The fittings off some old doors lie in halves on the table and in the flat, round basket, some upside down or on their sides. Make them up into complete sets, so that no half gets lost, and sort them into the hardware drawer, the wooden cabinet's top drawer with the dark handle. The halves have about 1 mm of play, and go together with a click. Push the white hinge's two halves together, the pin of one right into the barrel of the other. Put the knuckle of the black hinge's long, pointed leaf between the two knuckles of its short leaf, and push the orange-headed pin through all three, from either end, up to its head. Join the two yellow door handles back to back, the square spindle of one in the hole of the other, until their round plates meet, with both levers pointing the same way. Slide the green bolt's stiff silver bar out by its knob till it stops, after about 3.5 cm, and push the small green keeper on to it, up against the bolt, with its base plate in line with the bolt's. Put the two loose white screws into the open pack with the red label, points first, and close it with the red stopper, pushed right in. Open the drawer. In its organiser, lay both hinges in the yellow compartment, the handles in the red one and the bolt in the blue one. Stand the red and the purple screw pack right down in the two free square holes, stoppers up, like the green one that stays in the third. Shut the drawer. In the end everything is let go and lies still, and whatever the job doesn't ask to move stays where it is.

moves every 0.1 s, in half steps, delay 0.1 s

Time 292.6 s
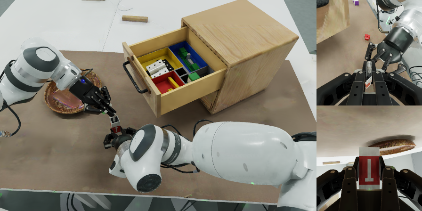C556 R456691352456552574411487456032e566589269 L458668354570562464466485407011e405583267

L489530501499504507490
L489528501499504507490
L489528501500504506490
L490524502500504506490
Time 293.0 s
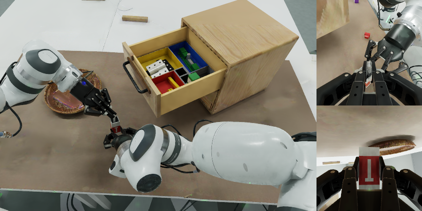C556 R456691352456552574411487456032e566589269 L458670353570562464467484407011e406583267

L490520502499504504490
L490516502499504504514
L490514505499504504513
L490514505499504504513
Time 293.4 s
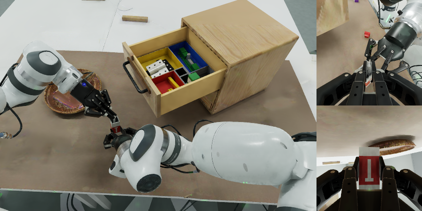C556 R456691352456552574411487456032e566589269 L458671353570562464467484407018e406583267

L490512505499504504506
L490512505499504504500
L492506506
L495502506
